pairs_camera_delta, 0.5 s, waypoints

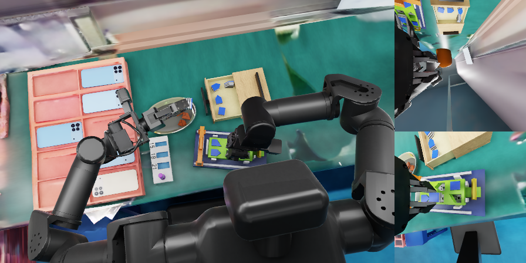R 118 71 1112, -17 23 96, -8 97 -25, 24. L -41 -78 917, 89 -45 5, 0 -9 -100, 25. Camera 1175, 0 -26 -97

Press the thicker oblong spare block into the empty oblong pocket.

R: position x=-2 y=+3 z=+3 rotation rx=-0.3 ry=-0.1 rz=-0.1 grip=-12 | L: position x=+0 y=+0 z=+0 grip=-13
